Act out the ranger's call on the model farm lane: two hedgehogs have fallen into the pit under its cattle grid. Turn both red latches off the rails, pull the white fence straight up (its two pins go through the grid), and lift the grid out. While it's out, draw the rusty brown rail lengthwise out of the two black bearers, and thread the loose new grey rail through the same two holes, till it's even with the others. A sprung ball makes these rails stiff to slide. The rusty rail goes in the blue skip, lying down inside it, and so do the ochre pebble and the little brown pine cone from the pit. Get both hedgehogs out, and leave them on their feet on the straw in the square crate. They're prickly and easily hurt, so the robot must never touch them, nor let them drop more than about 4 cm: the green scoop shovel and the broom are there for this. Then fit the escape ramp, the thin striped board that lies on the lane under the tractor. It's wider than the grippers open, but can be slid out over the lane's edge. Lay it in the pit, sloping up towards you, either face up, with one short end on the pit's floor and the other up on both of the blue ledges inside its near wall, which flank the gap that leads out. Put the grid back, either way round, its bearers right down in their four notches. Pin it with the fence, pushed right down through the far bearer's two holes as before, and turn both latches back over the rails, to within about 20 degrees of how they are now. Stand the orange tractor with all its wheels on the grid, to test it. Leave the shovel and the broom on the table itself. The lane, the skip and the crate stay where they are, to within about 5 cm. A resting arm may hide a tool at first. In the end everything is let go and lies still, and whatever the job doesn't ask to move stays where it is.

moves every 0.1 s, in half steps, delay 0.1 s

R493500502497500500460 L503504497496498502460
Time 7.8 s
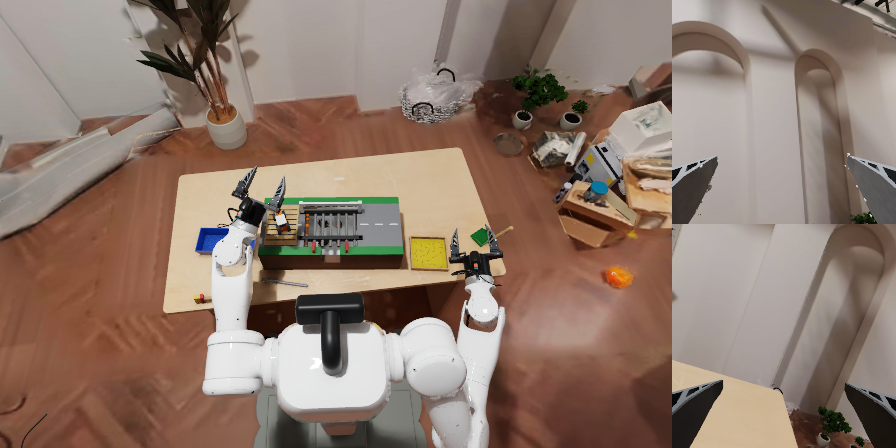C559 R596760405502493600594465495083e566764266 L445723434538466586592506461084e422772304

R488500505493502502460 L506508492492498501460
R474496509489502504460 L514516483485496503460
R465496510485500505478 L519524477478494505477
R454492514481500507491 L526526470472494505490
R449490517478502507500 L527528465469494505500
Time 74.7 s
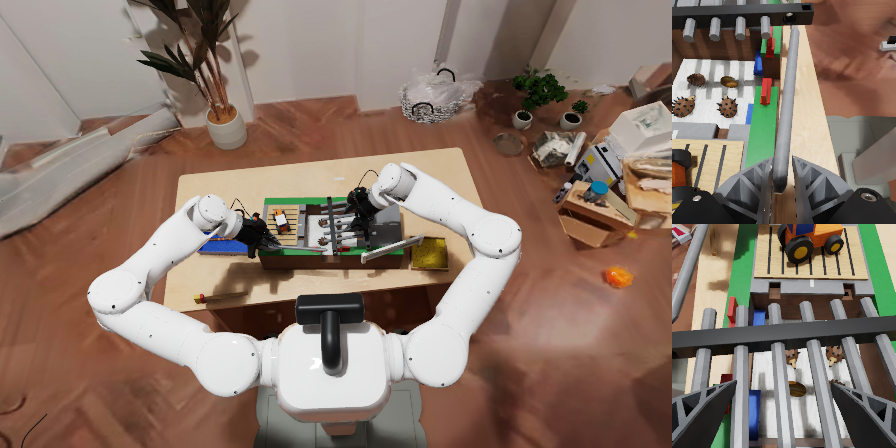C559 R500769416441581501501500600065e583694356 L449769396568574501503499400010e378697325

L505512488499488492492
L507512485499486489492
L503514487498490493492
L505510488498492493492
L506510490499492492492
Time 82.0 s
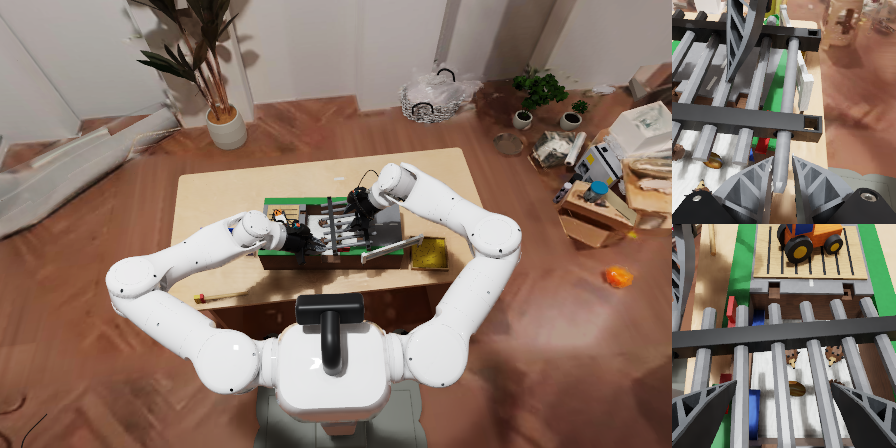C559 R500769416441581501501500600065e584694356 L484770395576564513519497402010e383700334

L512498502
L512498502
L513498503
L512498502
L506498502
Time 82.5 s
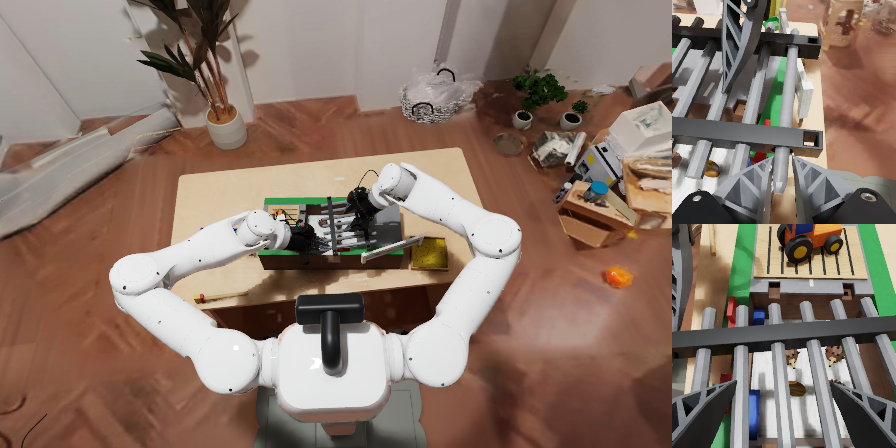C559 R500769416441581501501500600065e584694356 L488770395576564513519497402010e384700336

hold
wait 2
L500500500500498500514
L500500500500498500510
L500500500500500500506
hold
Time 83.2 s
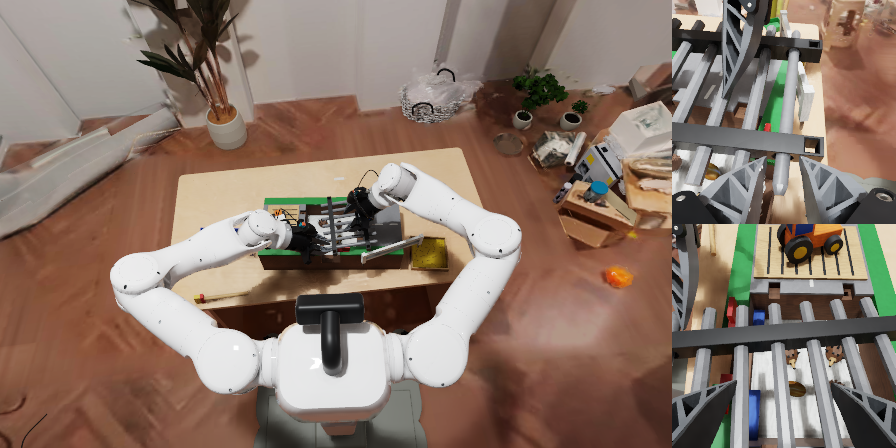C559 R500769416441581501501500600065e584694356 L488769395576563513519497402019e385700336

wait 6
L496498499
L493494499
R502500501501502498490 L488490498
R506500502501506498490 L487490500500498500500
R512500508502514501490 L484488500499496502500
R517500511502522501490 L484486500499494502500
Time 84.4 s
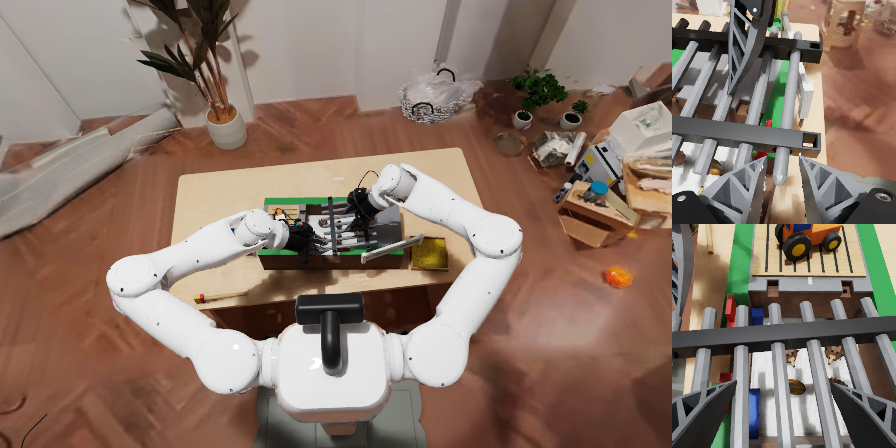C559 R501769416442581503504499600065e585695355 L486768395576564514520497402019e383699335

R522502511502528501490 L487488502497490503500
R525502514500534503490 L490492505496486505500
R528504513500536503490 L496492507496484505500
R528504513503536503490 L498494509496484505500
R528504513503534503490 L501498508495482506500
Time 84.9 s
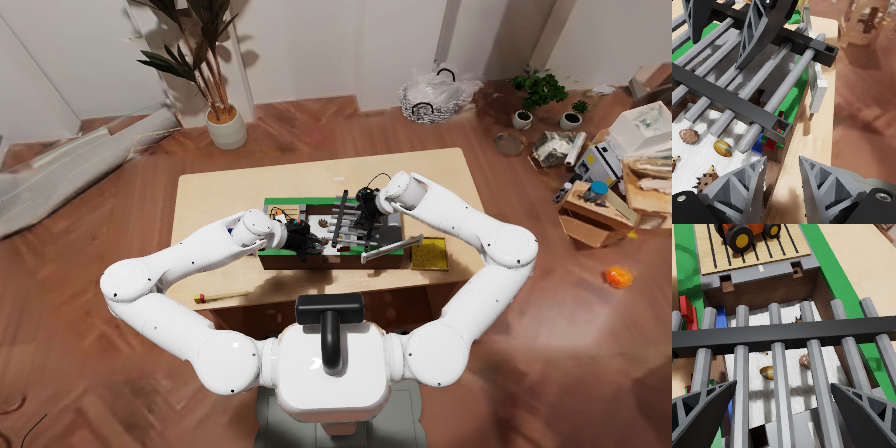C559 R507770421444580521533498594065e592697349 L483767396571568520532494406019e382698333

R528504513502534501490 L502502510494478508500
R528504513502536501490e522528477 L508504509494480508500
R526502512500536503490e521530478 L509504508494480508500
R526502512502536504490 L509504508494480508500
R528502513503534503490 L510504506494480508500
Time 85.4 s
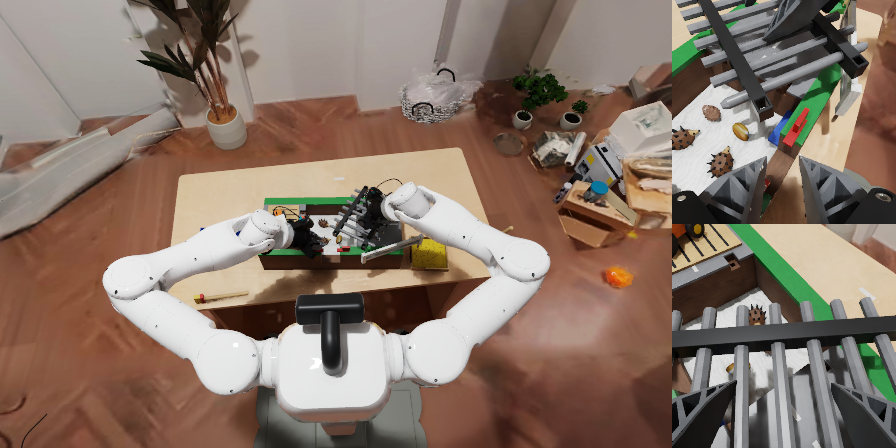C559 R515771425453578540563498578065e597702344 L483768400560574530552491415019e383698335

R529506512502534501490 L510506506494480508500e511512518
R528504513502536501490 L509506505494480508500e513512519
R528502513502536501490 L510506506495480506500
R528502513503534503490 L509506508495480506500
R528504513503534503490 L509506508494480508500
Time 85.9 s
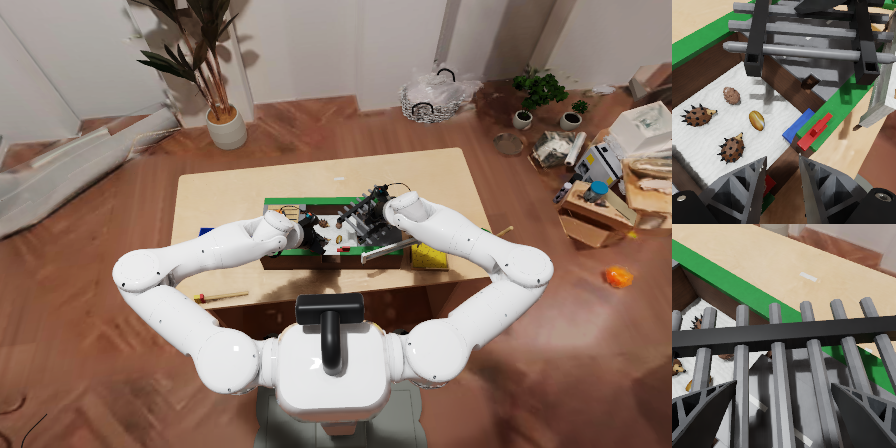C559 R522772429468577556585498552065e599706341 L483770402548580536569491428019e387699340

R528506513502534501490 L509504508494480508500
R528504513502534501490 L509502511495480506500
R525502514502534501490 L508502512495480506500
R525504514502536501490 L508504512494478508500
R527504515502536501490e491522511 L510504513494478508500
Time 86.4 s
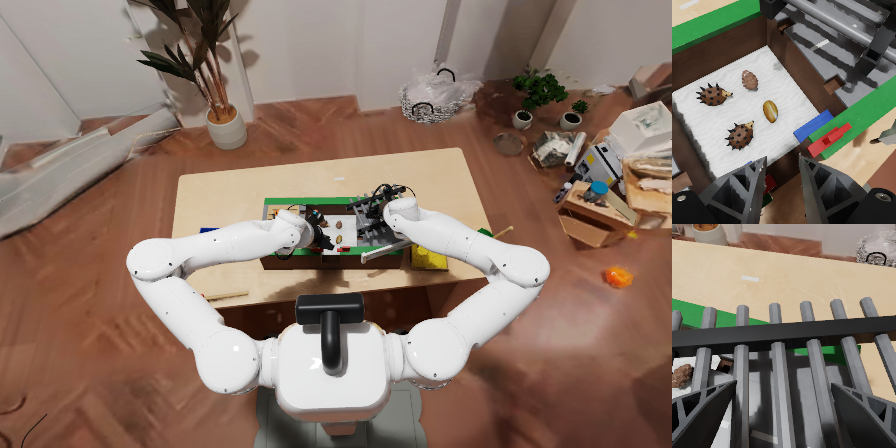C559 R530773433487575565598499521065e598708342 L484773404534586539583492445019e393698346

R528506513502534501490e489524509 L510502513495480506500
R527508515503532503490 L507502514495480506500
R522518511502526501490 L507502514494478508500
R519530508500520500490 L507502514495478509500
R510522503500510500490 L508500509499488504500
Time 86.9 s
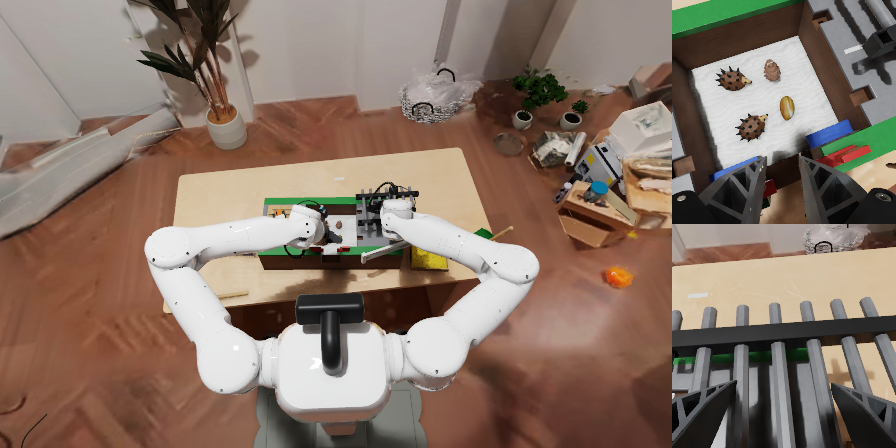C559 R537776436504574567600501493065e595712346 L485775407519590539593496464019e401697353

R506520502 L508500506499494502500e513508509
R506522502501504498490 L503500505497492503500
R506526500 L506502502497492503500
R504522498 L505500504499494502500
R504512501 L503500503
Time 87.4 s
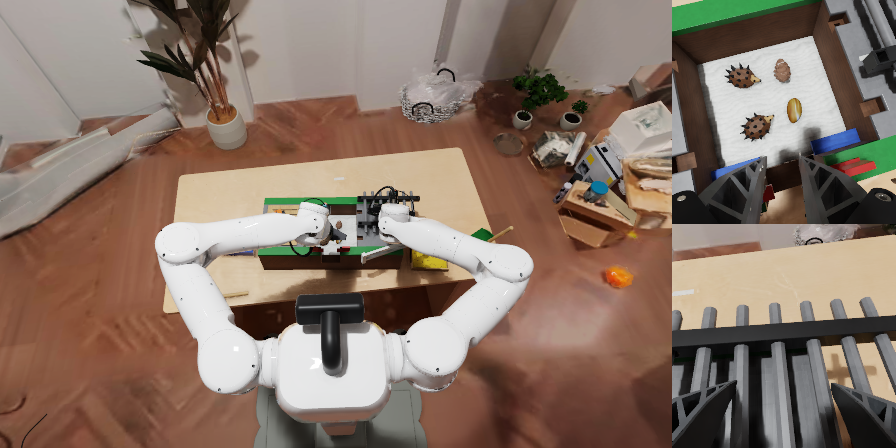C559 R538782437507574567599501489065e594715347 L485775408513592538596498471019e406698356

R503510500 L503500503500496500500
R503512500 L505500504499492502500
R503516500 L505500504497492503500
R503514500 L503500503
R503508500 L502500504499496502500
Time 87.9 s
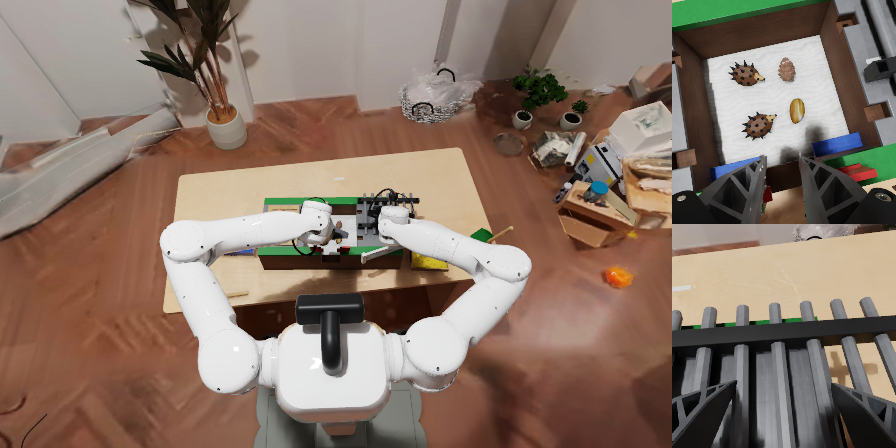C559 R538785437507574567599501489065e593716347 L486775409510592537597499476019e408698357

R503506500 L502500504499494502500
R504504501 L502500504
R503504500
R503502500
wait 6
L502502501500504500530
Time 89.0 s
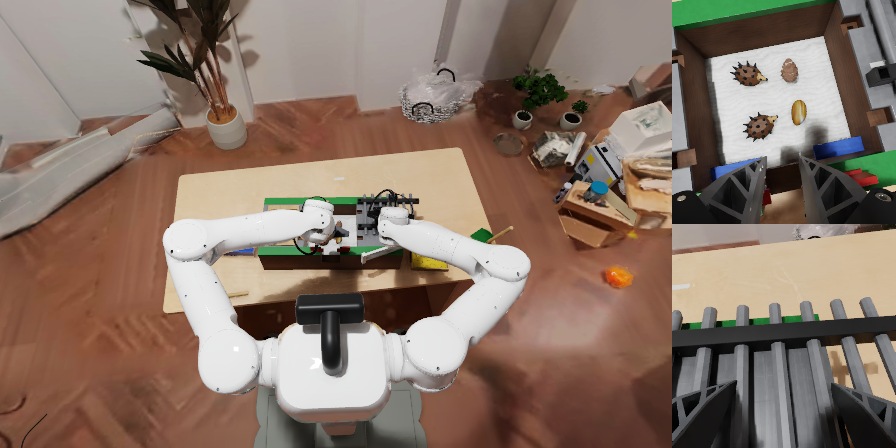C559 R538786437507574567599501489065e593716347 L486775409508593537598500478019e409697358

L503504503499508502530
L502508504497516503518
L505512507497526503500
L502516510498532506500
L502518510496534507500
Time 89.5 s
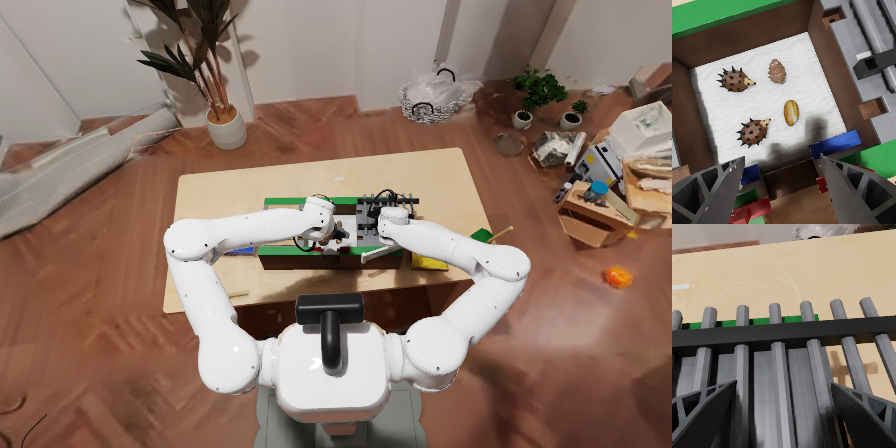C559 R538786437507573567599501489065e593716347 L487777410512593534593501464048e410698358

L502518510495536509500
L502518510496536507500
L502520510496536507500
L503520508496536507500
L505518510495536506500e521490510
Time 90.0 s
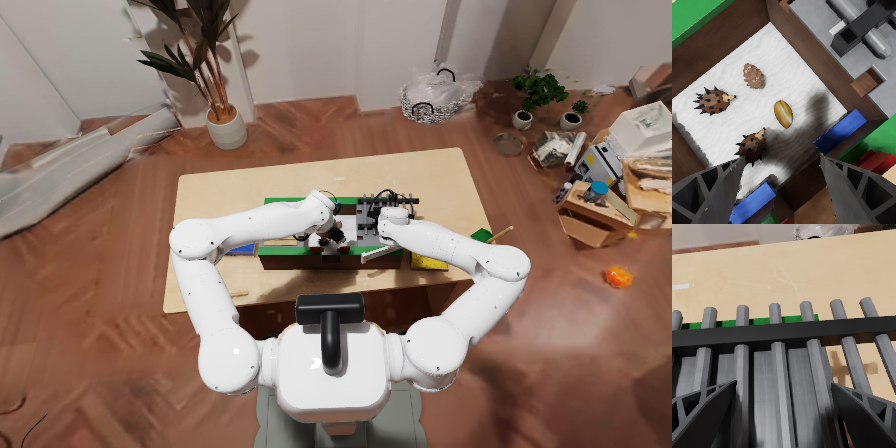C559 R538786437507573567599501489065e593716347 L489781413516595527575506434048e412699359

L503518508495536506500e525480511
L497514513497536510500
L499516510497536510500
L501518511498536509500
L500518513498536509500e549454510
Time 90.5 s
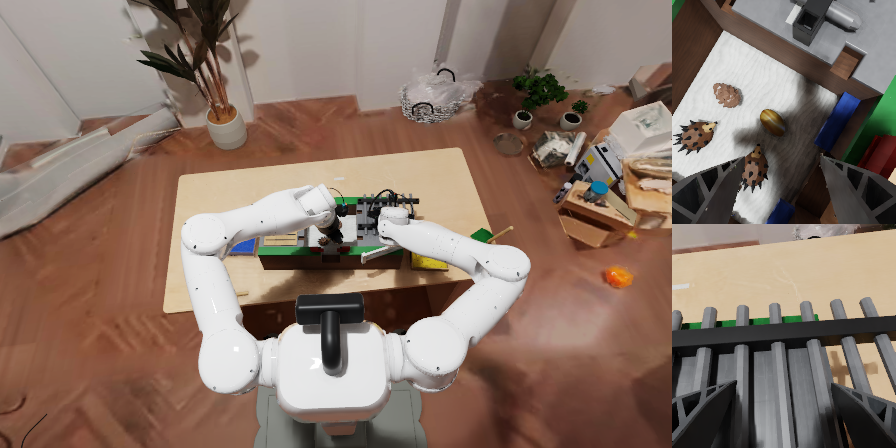C559 R538786437507573567599501489065e593716347 L491786415519597517547506412048e419697362

L497516513497536510500e558450510
L490512518500536513500
L494514516499534510500
L498516514497536510500
L498516514497536510500
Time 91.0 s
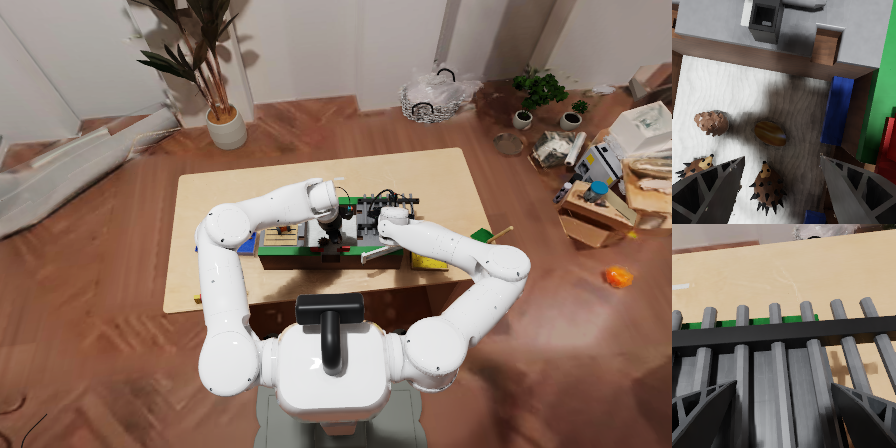C559 R538786437507573567599501489065e593716347 L493790418517598507514505401048e431690364

L497516516498536509500
L497518513498536509500
L498520512497534510500
L499524510498532509500
L499528510499528507500
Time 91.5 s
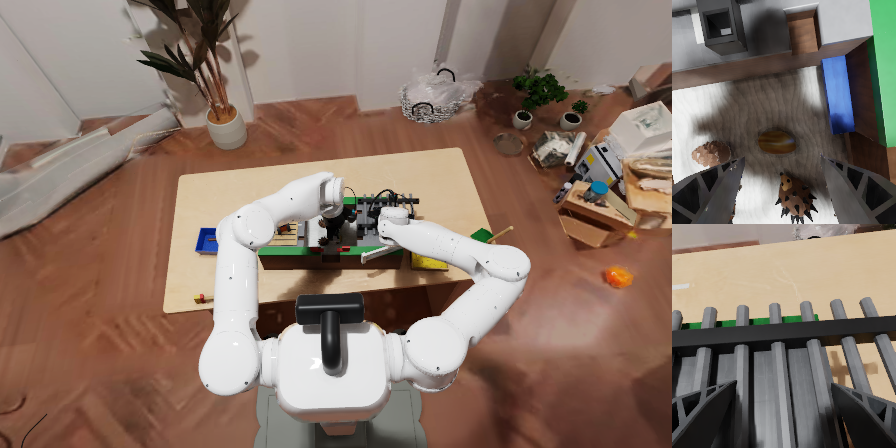C559 R538786437507573567599501489065e593716347 L494794421512599500479502402048e443693366

L498534506498518506500
L497532503499510504500
L497528500497508503500
L497516500
L494514500
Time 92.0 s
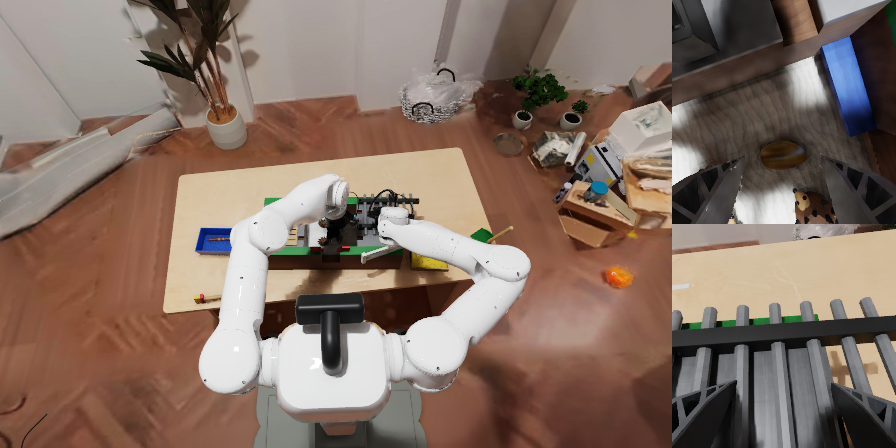C559 R538786437507573567599501489065e593716347 L495800422509600497466500406048e449699366

L494514500
L496518499
L496518499
L496512499
L494508500
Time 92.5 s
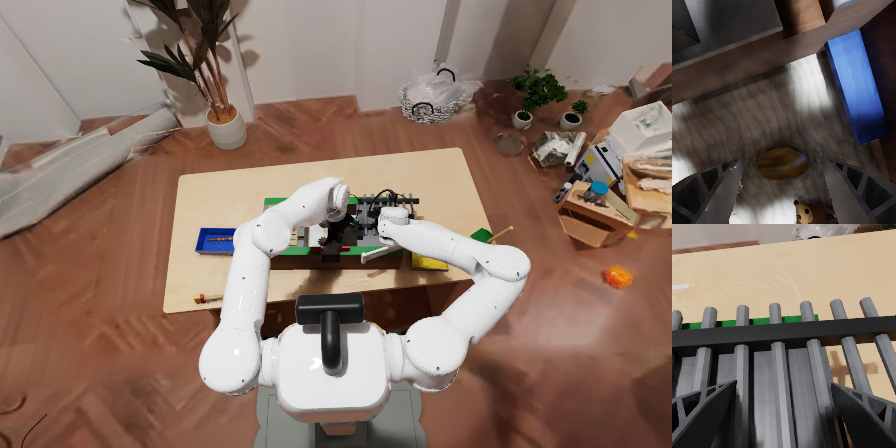C559 R538786437507573567599501489065e593716347 L495804422509600497465500406048e450702366

L496508502
L494508500
L496504499
L494502500
L494500500
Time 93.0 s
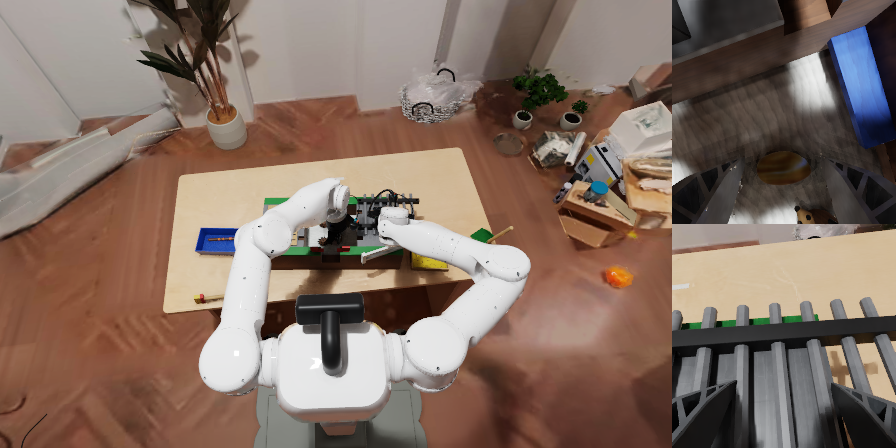C559 R538786437507573567599501489065e593716347 L495805422509600497465500406048e450703366

L494500500
L494500500
hold
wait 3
L500500500502500501474
L500500500502500501474
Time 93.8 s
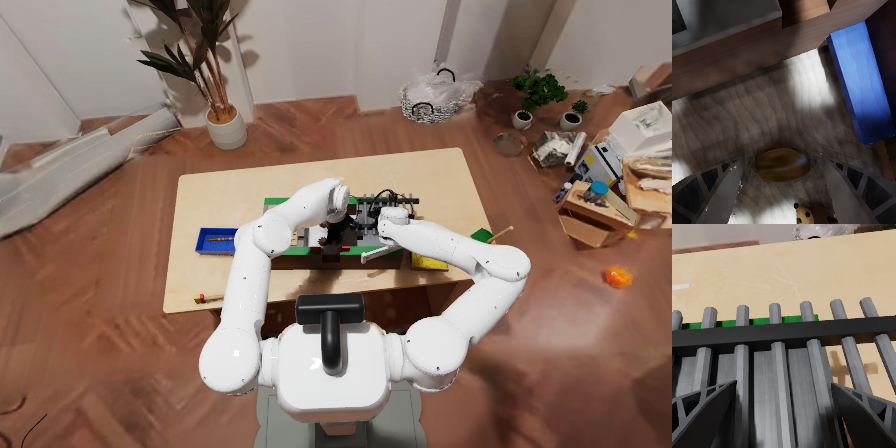C559 R538786437507573567599501489065e593716347 L494805422508600497465500406043e450703366

L500500500500500500485
L500500500500500500488
L500500500500500500488
L500502500500500500488
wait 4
R500500500500500500514 L500492500
R500500500500500500510 L500484500
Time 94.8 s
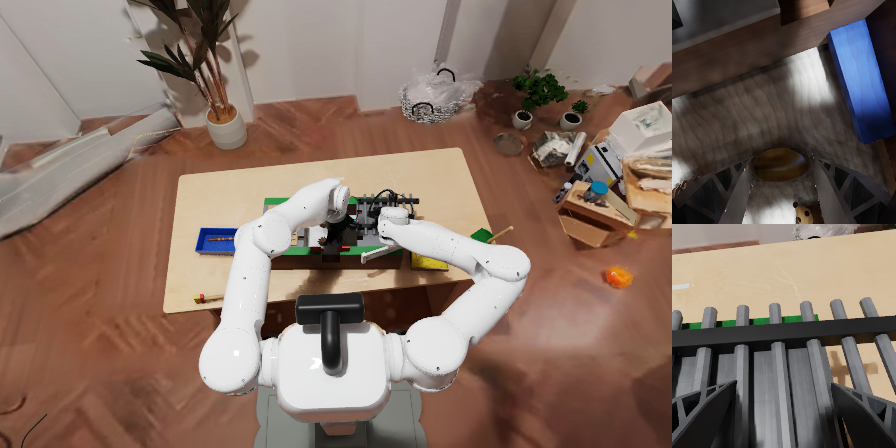C559 R538786437507574567599500489066e593716347 L494805422508600497465500406035e450702366

R500500500500500500506 L497466503
R496496502 L493452505
R496492502 L484438510
R496490502 L473432514
R497488503 L478450513
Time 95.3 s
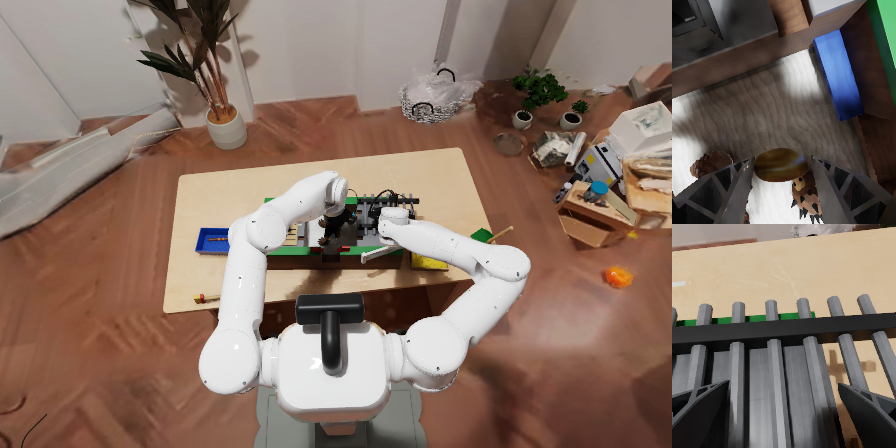C559 R539786437508574567599500488074e593716347 L492795422508600497465500406035e447696366

R500484500 L474456515500498497490
R503480500 L466454515
R503478500 L458448525501496498490
R510476498 L455448525501496498490
R518476494500500503500 L451448524500496497490e464486496
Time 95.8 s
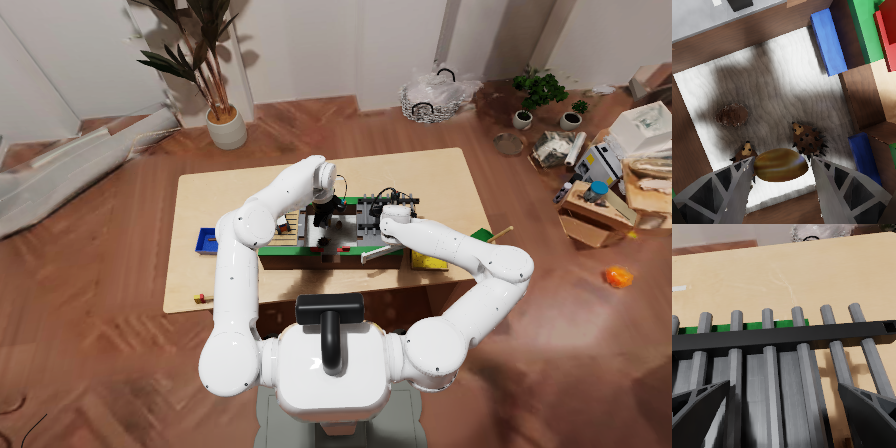C559 R540783436508574567599500488074e594715346 L484783426509600496466500406035e442690365

R522474495 L447448528e467488496
R513482498 L473466519
R521482494 L467468517501496498490
R534480487500498503500 L453464515
R544476488 L441456523501496498490
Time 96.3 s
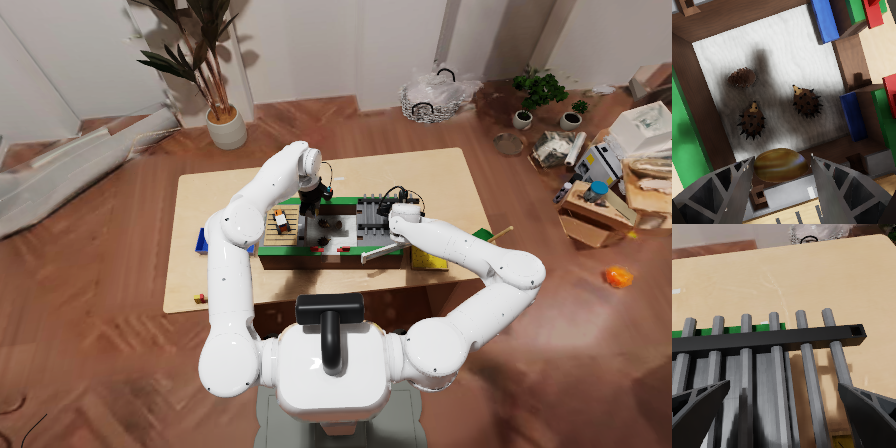C559 R546779434507575566599501488074e599712341 L474774431510599496468499405035e436687364

R550478485502500504500 L436466519501496498490
R557480483 L430476514500496497490
R561482484500500503500 L431480510
R555482484 L430488506501494498490
R558482484502500504500e523500446 L426494503
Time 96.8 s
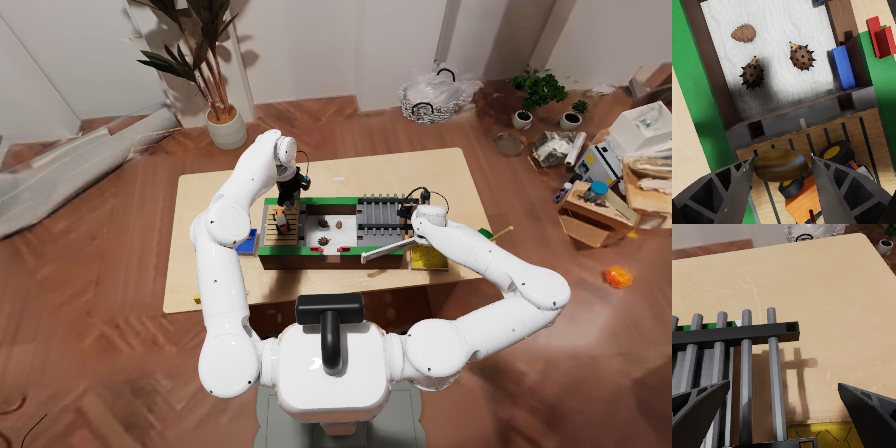C559 R561775430505575566599503489074e607709328 L458767434512599496470500405035e429685363

R558482484e521500444 L423498500
R536490489 L453498499
R536490489500500503500 L454502498498496499490
R550488482 L440508496
R567484483502502501500 L426512495500496497490
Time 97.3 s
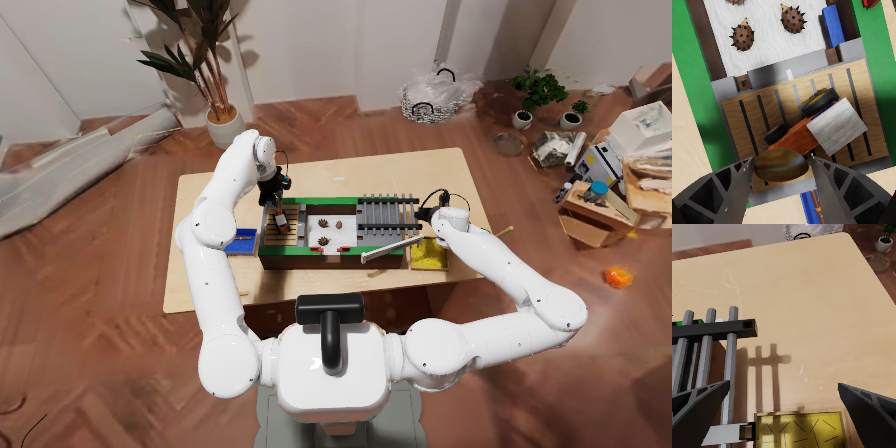C559 R573773425502575566599506489074e611708317 L443767434513599496471500404035e421685361

R564486486502502504500 L433524490500496497490
R567488483 L436534485498496499490
R567490483 L445538482
R563492485500500503500 L452544480498496499490
R563494485 L456552478
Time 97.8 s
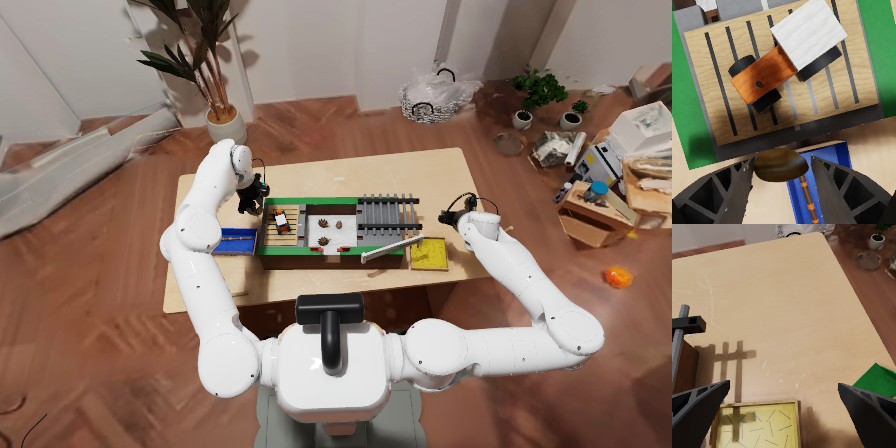C559 R589771420501576565599509489074e613706306 L427774432514599497474501404035e413688358

R567494483502502504500 L454556474497496497490
R540496490 L472534481
R543502489 L470536482
R550504485 L465546483
R568504479499502502500 L452558473498496499490
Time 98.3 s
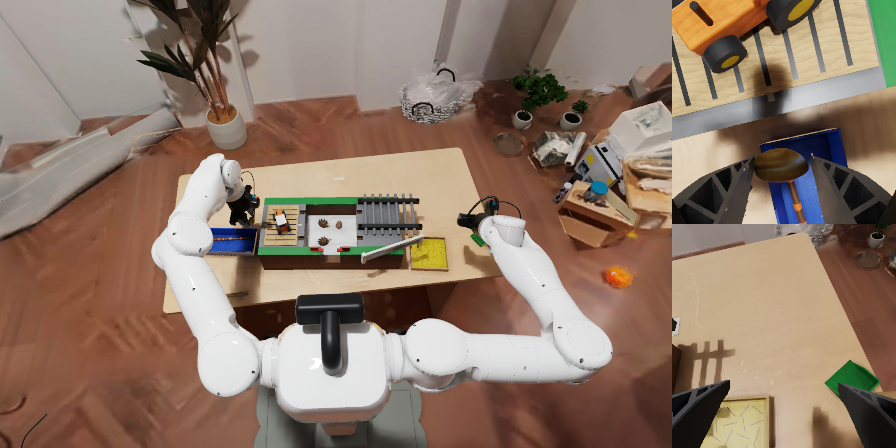C559 R602770417498575566599512489074e614704299 L418785428516599497475501403035e408692356

R540504487 L472536481
R543504487 L477536483
R555504481500500503500 L475548486
R571506479 L467558480498498499490
R567506481499502504500 L476556485
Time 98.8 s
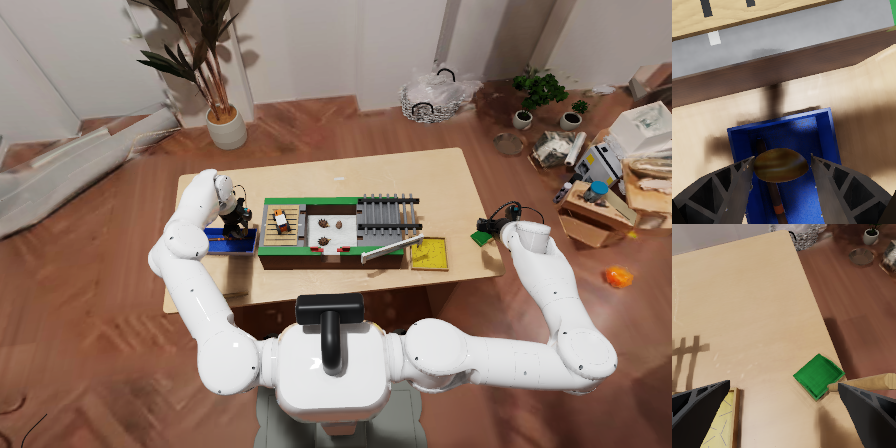C559 R616771413497575566598513489074e614703295 L411797423517599497476501403035e404697355

R561506481e500486497 L487550491
R561504481e498486499 L491544492
R535502490 L497526495
R527498496 L500518497
R525498495500500503500 L502516501
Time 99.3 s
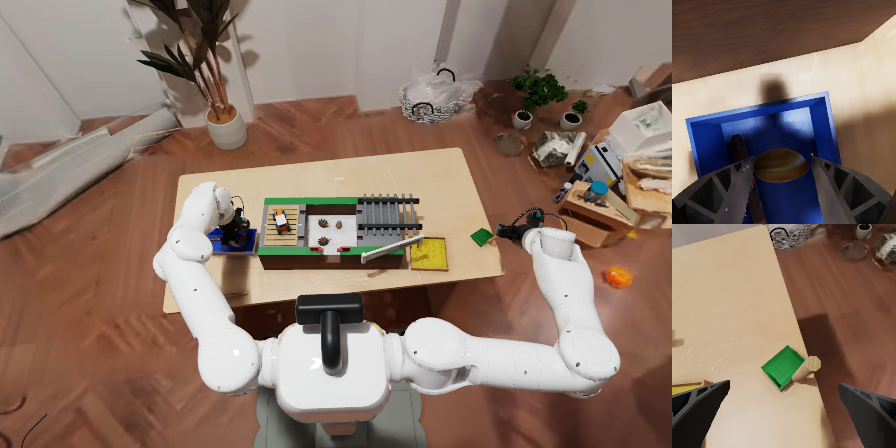C559 R629773408496576565598515488074e613701293 L408807421517599497477500403035e404703355

R529500493 L503518500
R522500495 L503514500
R517500496 L504510501
R510500498 L504506501
R511502499 L504504501
